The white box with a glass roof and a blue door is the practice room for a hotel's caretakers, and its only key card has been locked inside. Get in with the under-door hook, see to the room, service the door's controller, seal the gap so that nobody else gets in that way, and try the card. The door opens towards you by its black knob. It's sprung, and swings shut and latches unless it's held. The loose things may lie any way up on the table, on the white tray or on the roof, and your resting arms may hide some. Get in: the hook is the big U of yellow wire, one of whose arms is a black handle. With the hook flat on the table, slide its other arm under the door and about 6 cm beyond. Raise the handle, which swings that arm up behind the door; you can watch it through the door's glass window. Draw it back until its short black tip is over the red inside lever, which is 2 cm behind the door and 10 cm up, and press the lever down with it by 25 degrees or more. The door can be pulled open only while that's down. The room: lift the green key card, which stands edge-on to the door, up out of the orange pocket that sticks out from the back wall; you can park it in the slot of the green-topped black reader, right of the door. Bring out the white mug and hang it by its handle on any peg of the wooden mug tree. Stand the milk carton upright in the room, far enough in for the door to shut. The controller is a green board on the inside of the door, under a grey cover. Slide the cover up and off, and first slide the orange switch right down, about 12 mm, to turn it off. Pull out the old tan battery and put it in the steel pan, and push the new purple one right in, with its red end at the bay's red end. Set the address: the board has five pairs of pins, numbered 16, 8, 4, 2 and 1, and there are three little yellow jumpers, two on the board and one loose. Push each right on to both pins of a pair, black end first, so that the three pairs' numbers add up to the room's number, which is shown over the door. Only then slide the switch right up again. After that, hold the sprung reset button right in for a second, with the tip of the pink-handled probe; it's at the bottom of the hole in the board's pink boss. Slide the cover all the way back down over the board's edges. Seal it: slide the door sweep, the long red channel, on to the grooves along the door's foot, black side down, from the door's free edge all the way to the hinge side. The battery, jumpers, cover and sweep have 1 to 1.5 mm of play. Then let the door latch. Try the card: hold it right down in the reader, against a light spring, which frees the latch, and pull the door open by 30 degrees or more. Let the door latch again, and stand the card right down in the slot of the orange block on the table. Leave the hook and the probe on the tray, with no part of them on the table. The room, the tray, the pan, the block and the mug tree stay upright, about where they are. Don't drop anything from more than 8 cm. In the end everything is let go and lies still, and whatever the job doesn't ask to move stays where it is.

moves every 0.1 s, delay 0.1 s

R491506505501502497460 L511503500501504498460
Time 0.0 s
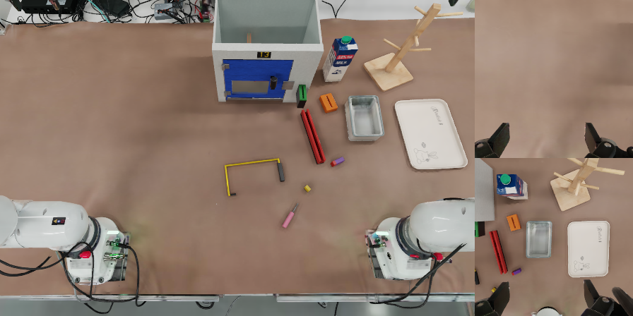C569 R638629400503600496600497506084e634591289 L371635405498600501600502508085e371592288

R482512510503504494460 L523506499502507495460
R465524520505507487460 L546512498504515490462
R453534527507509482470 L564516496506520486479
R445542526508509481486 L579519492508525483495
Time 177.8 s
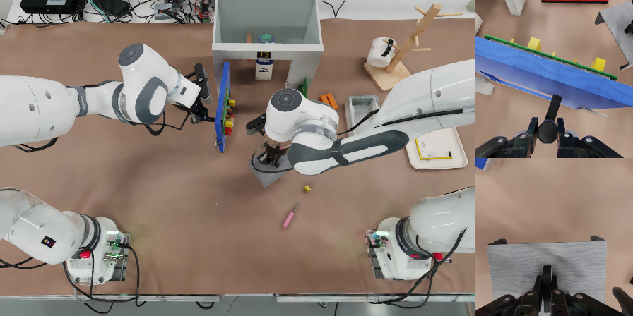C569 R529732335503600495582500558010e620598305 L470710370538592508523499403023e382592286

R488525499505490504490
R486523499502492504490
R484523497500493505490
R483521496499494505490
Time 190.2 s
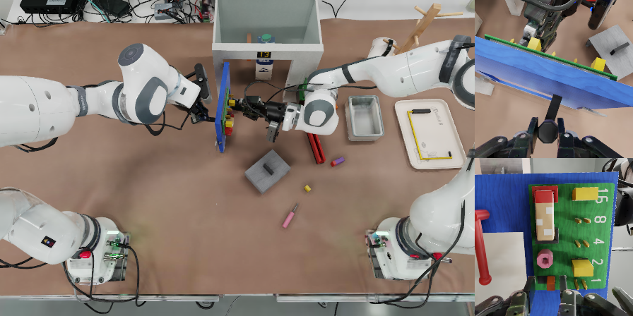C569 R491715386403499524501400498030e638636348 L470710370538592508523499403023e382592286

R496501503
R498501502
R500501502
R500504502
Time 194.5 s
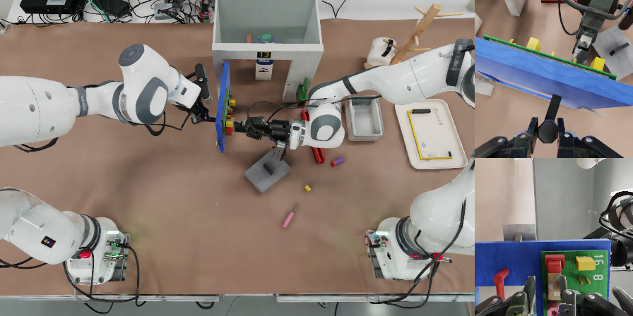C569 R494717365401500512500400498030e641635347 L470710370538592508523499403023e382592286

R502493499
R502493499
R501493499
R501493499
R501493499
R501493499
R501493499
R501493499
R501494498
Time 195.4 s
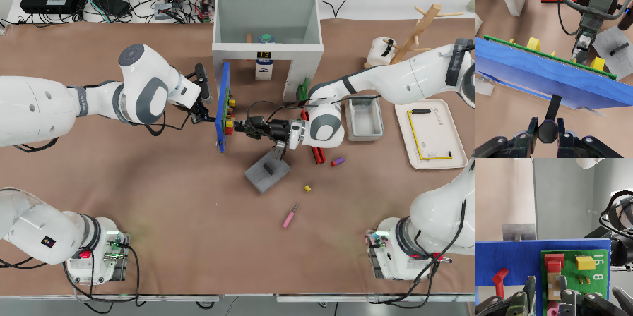C569 R494717365401500512500400499030e641634347 L470710370538592508523499403023e382592286

R502495498
R502498497
R502500496
R502501496
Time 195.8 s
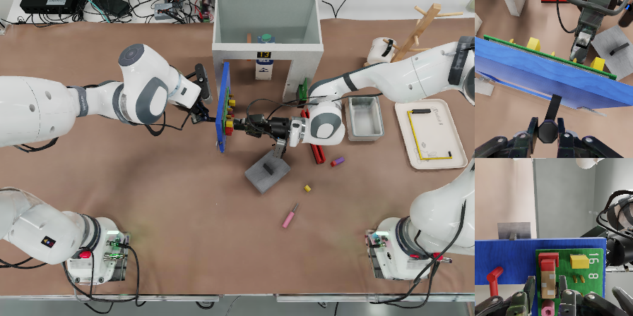C569 R494715366401501512499400498030e641632346 L470710370538592508523499403023e382592286

R502502495
R502502495
R502502495
R502502495
R502502495
R502502496
R502501497
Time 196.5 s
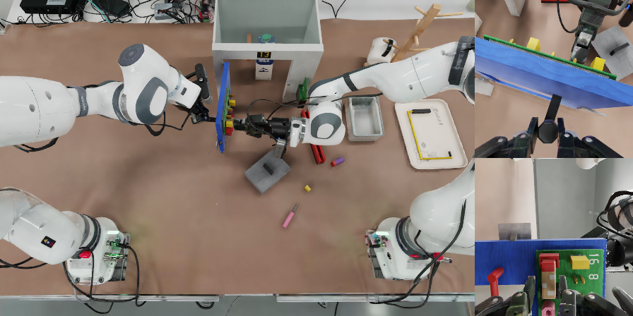C569 R494715365401501512499400499030e641632346 L470710370538592508523499403023e382592286

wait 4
R499500501
R497500502
R495500502
R492500502500499501500
R489500503
R487500503
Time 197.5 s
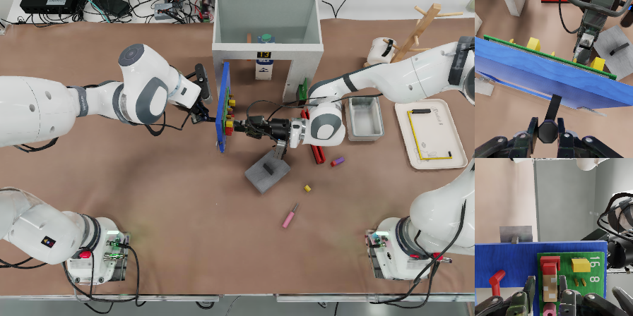C569 R494716364401501511499400499030e640632346 L470710370538592508523499403023e382592286

R485500505
R484501506
R487502506
R490504507
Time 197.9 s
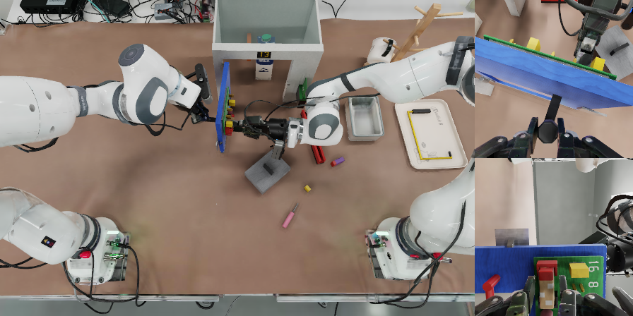C569 R491715364400500510500400498030e639632346 L470710370538592508523499403023e382592286

R493505507
R494505507
R494505507
R494505507
R494505507
R494505507
R495505506
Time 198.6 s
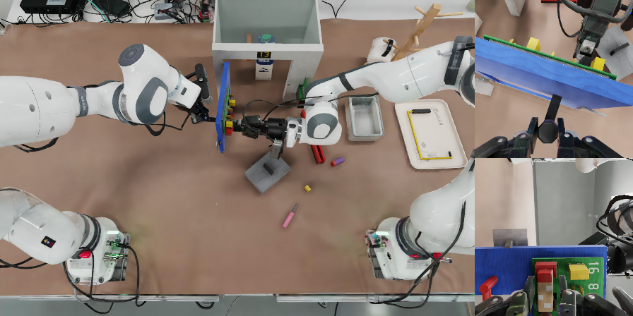C569 R490714364400500510499400498030e638632346 L470710370538592508523499403023e382592286

R495504504
R497503502
R499502501
R500502501
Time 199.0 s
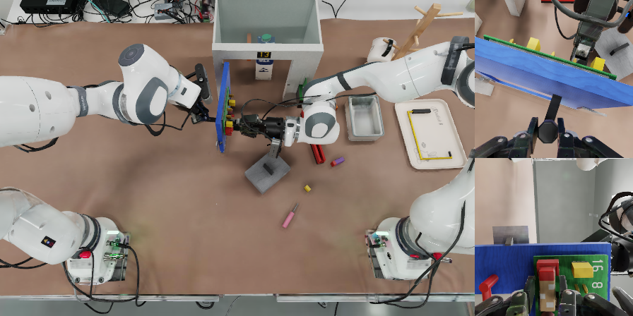C569 R489715365401500510499400499030e637633347 L470710370538592508523499403023e382592286

hold
hold
hold
R500501501500500500470
R500501500500500500470
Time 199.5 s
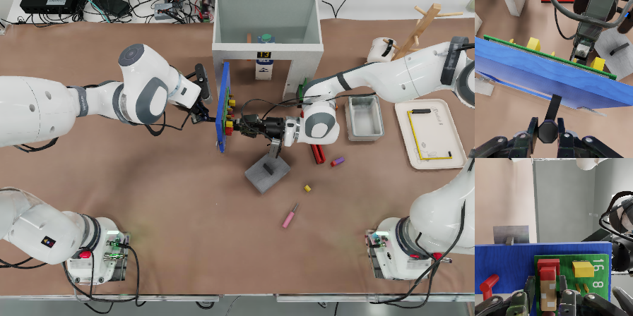C569 R489715365401501510499400499029e637634347 L470710370538592508523499403023e382592286

R500501500500500500471
R500502500500500500483
R500502500500500500484
R500502500500500500484
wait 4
R504501500
R508501499
R512501499
R516501498
R520501498
R523501498
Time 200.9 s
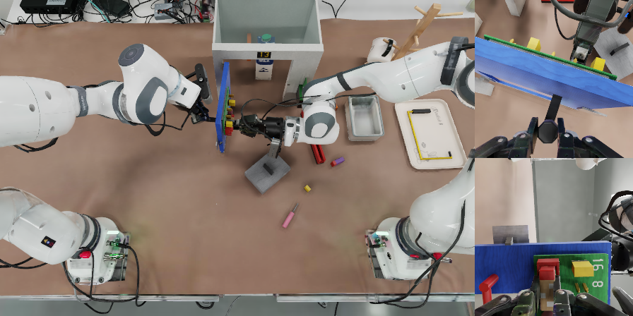C569 R489715366401500510500400499017e638634347 L470710370538592508523499403023e382592286

R530501497
R535501496
R541501496
R545501494
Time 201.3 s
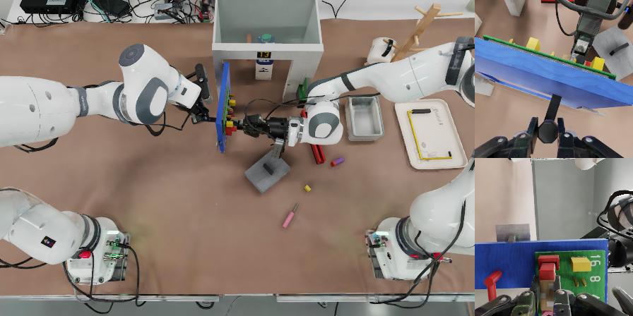C569 R493716366401500511500400500017e641634347 L470710370538592508523499403023e382592286

R546498492503498499490
R545494490504495498490
R551493492509489493490
R559493495513484487490
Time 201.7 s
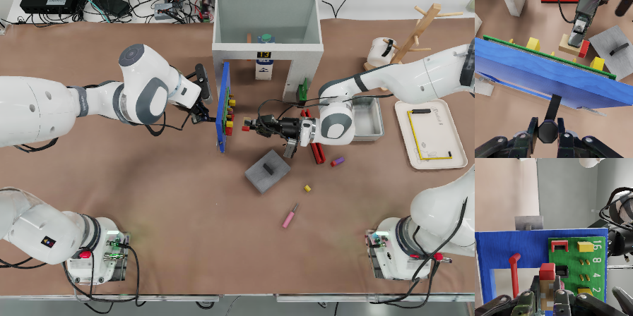C569 R505719368401502512498400499016e649632345 L470710370538592508523499403023e382592286

R566495499516480482490
R570498500518479477490
R572501498519478475490
R573505495519477473490
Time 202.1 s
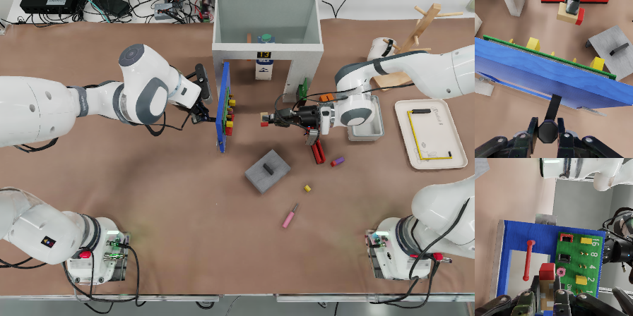C569 R522719373401513497487402482016e655623337 L470710370538592508523499403023e382592286

R576508494520476472490
R580509495520475472490
R586510498520474471490
R590510501521474470490
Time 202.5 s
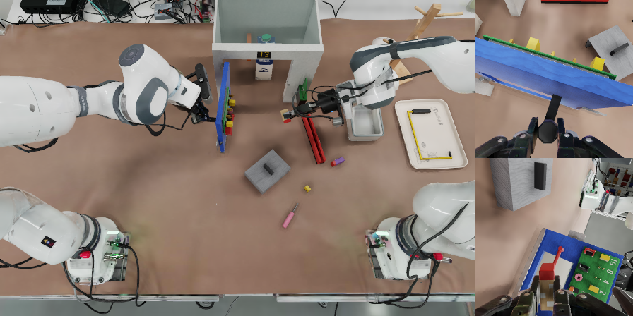C569 R545723376412543480470417454016e651609324 L470710370538592508523499403023e382592286

R593509505522473469490
R594507508522473468490
R596506508522472468490
R596506509522473468490
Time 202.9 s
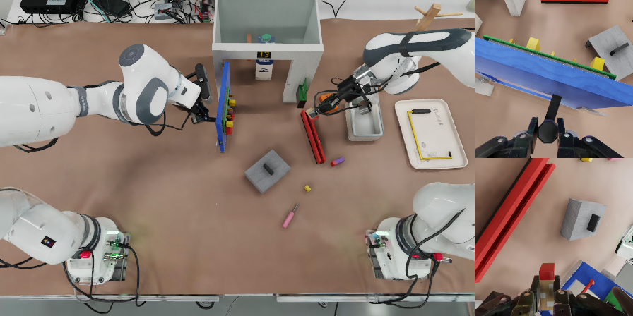C569 R567727381432569475464439430016e646602315 L470710370538592508523499403023e382592286

R596506508521473468490
R595506508522472469490
R592506509522473470490
R589507508521474471490
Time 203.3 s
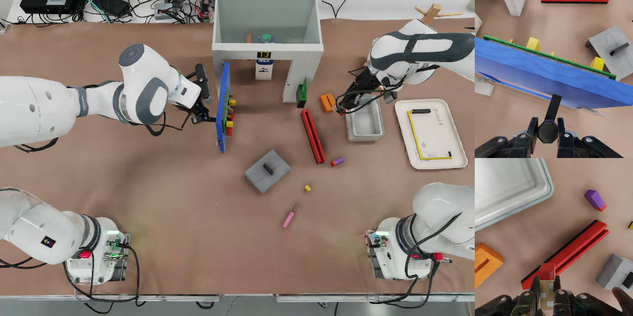C569 R593729388461590480471467410017e642598309 L470710370538592508523499403023e382592286

R582508502518477473490
R575508499516480475490
R562509495512484480490
R551509493510487483490
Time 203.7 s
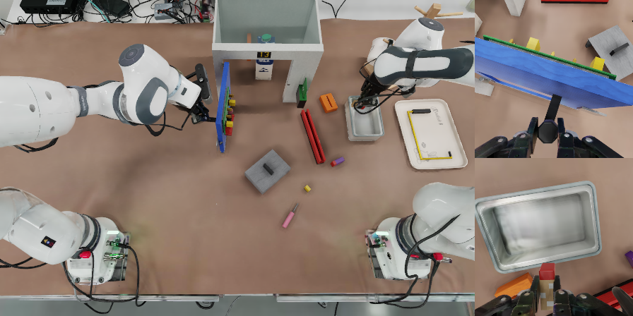C569 R613732394485599493487491401017e639596305 L470710370538592508523499403023e382592286

R540511490506491487490
R533511489504493489490
R526512488502496491490
R520513489501498493490
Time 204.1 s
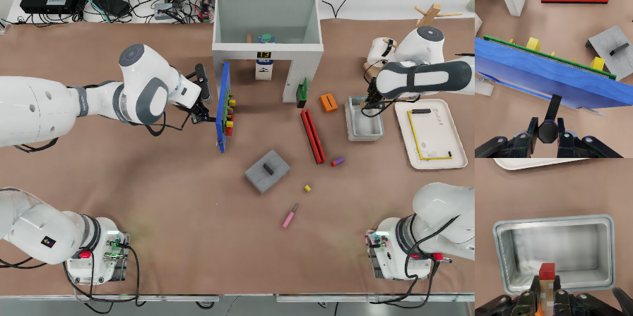C569 R621736395495600500495500400017e639596304 L470710370538592508523499403023e382592286

R515513489500499495490
R511512490499500496490
R510510490499500496490
R510507491499500496490
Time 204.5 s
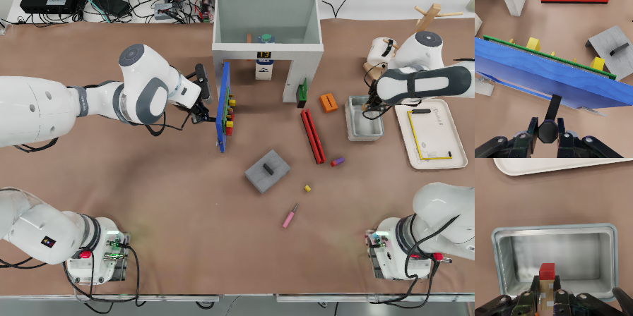C569 R622739394497600501497501400017e641596305 L470710370538592508523499403023e382592286

R510504491499500496490
R511503491499501496490
R511502491499501496490
R511502491499501496490
R511502491499500496490
R511502491499500496490
R511502491499500496490
R511502491499500496490
R511502491499500496490
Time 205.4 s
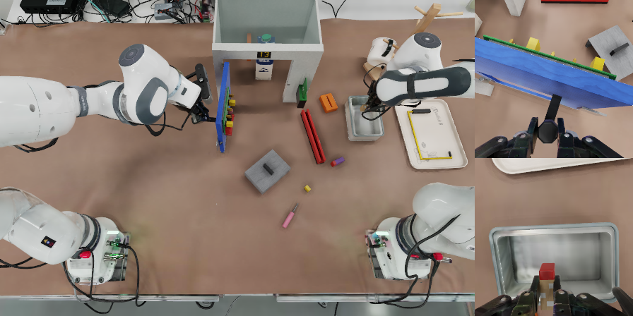C569 R622739394497600501497501400017e641596306 L470710370538592508523499403023e382592286

R510502492499500497490
R507500493
R505499495
R503498497
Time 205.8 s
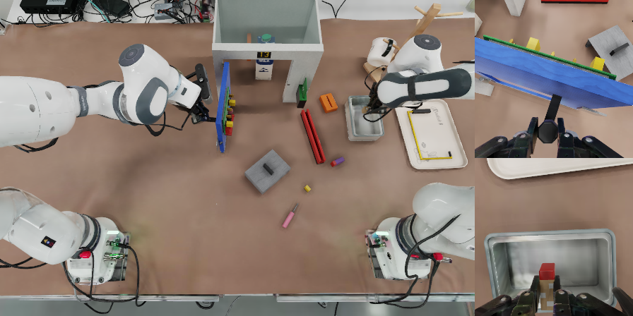C569 R624741393498600500497500400017e641596306 L470710370538592508523499403023e382592286

R503497497
R503497497
R503497497
R503497497
R503497497
R503497497
R503497498
R503497498
R503497499
R502498499
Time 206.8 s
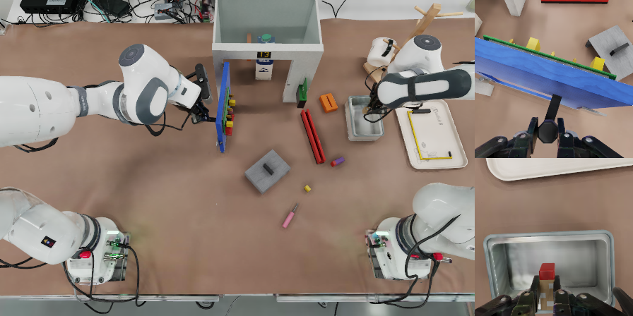C569 R625740392499600500497500400017e641596306 L470710370538592508523499403023e382592286

R501499499
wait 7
R500508499
R499516499
R496525499499501499490
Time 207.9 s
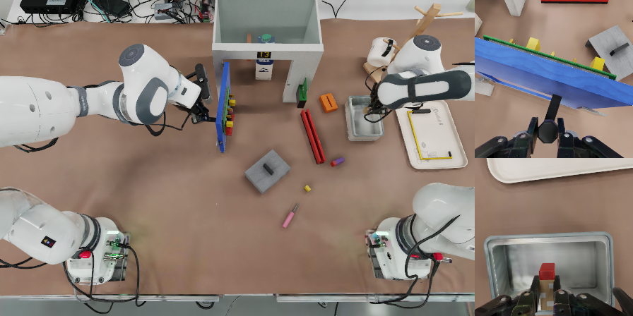C569 R625740392501600500497500400017e641596306 L470710370538592508523499403023e382592286

R492532501
R489536503500501503490
R488538504500500505490
R490533504500500505490
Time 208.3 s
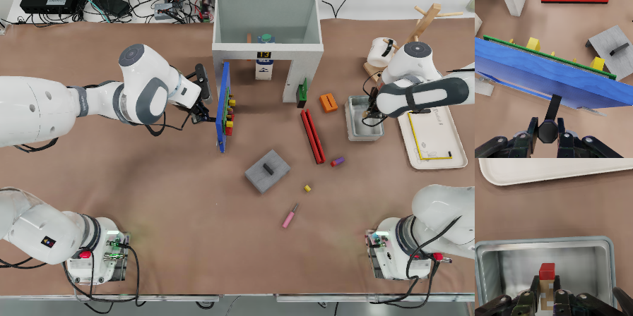C569 R626746390505600500497500400017e642598309 L470710370538592508523499403023e382592286

R491527505499500505490
R492520506499500504490
R492516508500500503490
R493514509501500503490
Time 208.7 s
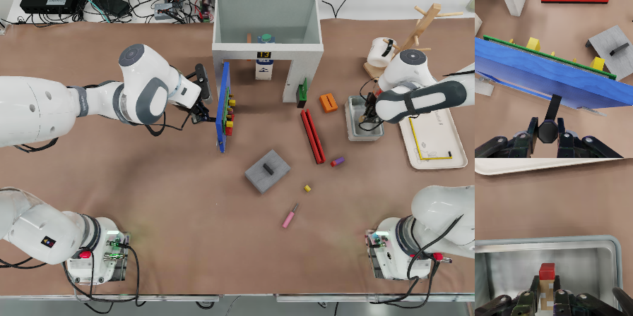C569 R625752389503600499497499400017e645600313 L470710370538592508523499403023e382592286

R493514510501501503490
R493513509500501504490
R493512508500501504490
R493510508500500504514
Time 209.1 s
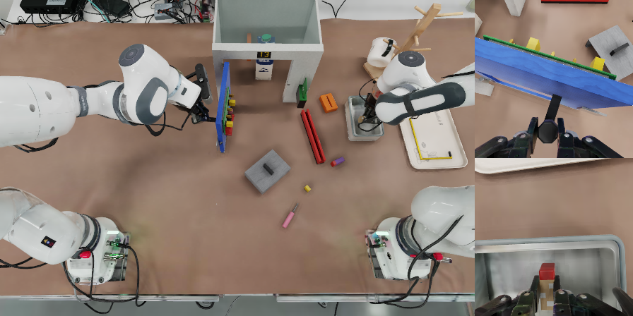C569 R625753389504600500497500400017e645601314 L470710370538592508523499403023e382592286

R493509509500500503514
R494509509500500503514
R494509509500500503506
R494509508500500503500
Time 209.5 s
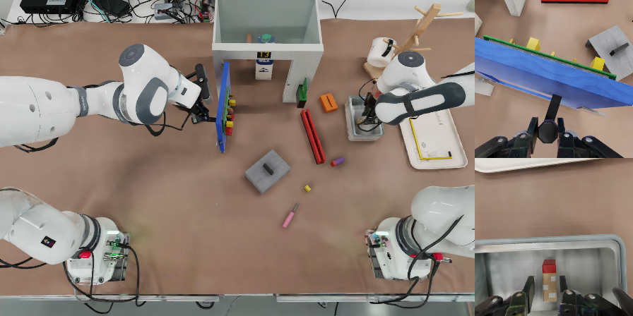C569 R625753389504600500497500400030e645601315 L470710370538592508523499403023e382592286

R494509508500500503500
R494509508500500504500
R493509508500501504500
R493509508500501504500
R494509508499501504500
R494509508499500504500
R494502508499500504500
R493494507499500504500
R493477507499500504508
R494459505499500503508
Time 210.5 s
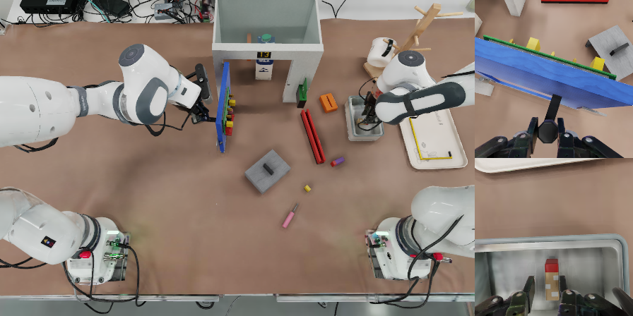C569 R624753390503600501497501400030e644601314 L470710370538592508523499403023e382592286

R490446505499495504508
R487438505499490505500
R469439507500475510500
R453443511500463515500
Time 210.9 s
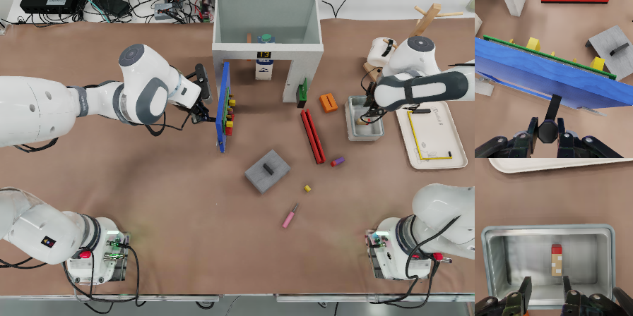C569 R621739392499600500502500400038e640596306 L470710370538592508523499403023e382592286

R437447515500451520500
R427448519499444524500
R426455520501440526500
R427461520503439528500
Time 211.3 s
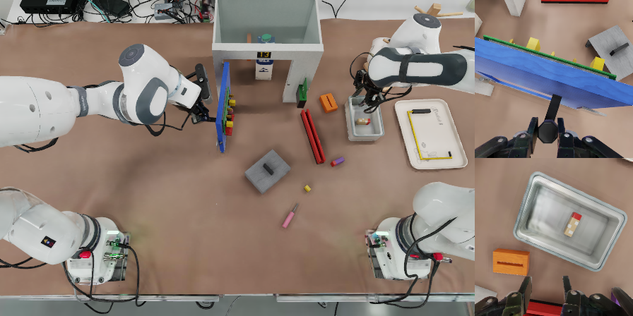C569 R603722394486599495555504417038e633594298 L470710370538592508523499403023e382592286

R437479514508442528500
R446495508511446529500
R464515498515453528500
R478527492518459526500
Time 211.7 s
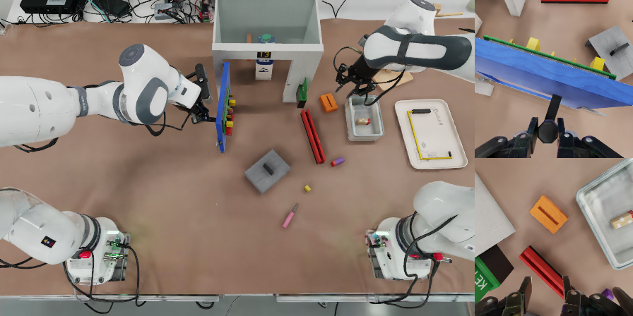C569 R590717395473596490587520456038e634594300 L470710370538592508523499403023e382592286

R496531482518465523500e509501503
R508530473516467520500e502499496
R522518464512468515500
R534506459508468511500
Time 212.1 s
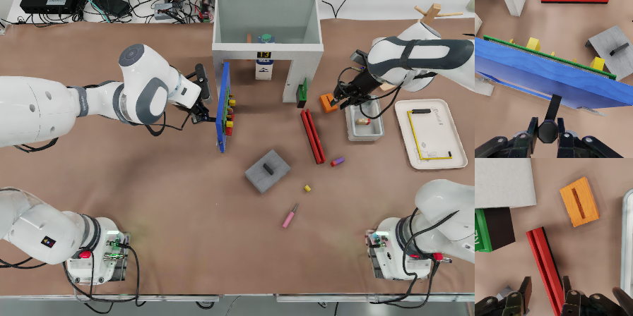C569 R589727387457590489590543496038e636594301 L470710370538592508523499403023e382592286

R544490453503469506500
R549479449499470503500
R548473450498470501500
R546473451498469499500
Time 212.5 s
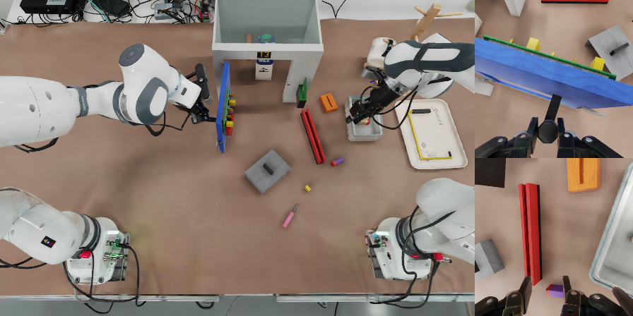C569 R602728371457586475584549524038e632593295 L470710370538592508523499403023e382592286

R539479454500466497500
R532483456501463497500
R520491462505460499500
R510496467508457500500
